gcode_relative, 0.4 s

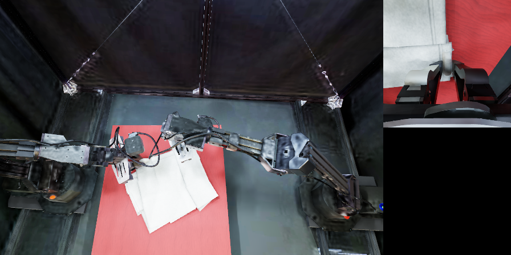R 141 62 106, 13 -10 -99, 92 38 8, 12. L 78 198 101, 22 -52 -82, 92 39 0, 11. Camera -154 21 848, 45 1 -89, 6 -100 1

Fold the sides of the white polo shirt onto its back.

T1 G91 G1 X-5.0 Y-2.3 Z34.4 A-0.1 B0.0 C-0.1 S0.0
T2 G91 G1 X-4.5 Y0.5 Z32.4 A0.3 B0.0 C0.0 S0.0
